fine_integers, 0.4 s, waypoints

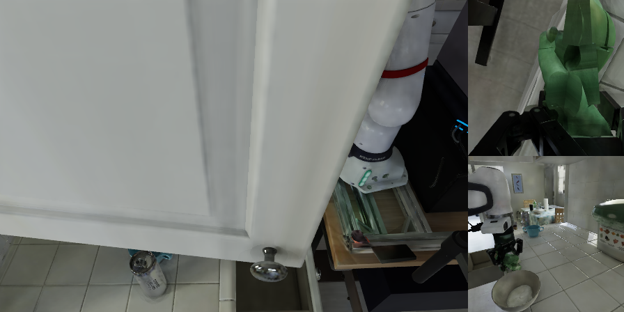R 411 -32 15, 1 0 -100, 94 33 1, 54. Camera 422 614 819, -3 -66 -75, -100 4 0
41063,-3172,1476,18176,25589,90,5392

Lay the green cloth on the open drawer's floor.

41206,-3254,1367,18213,25650,65,597
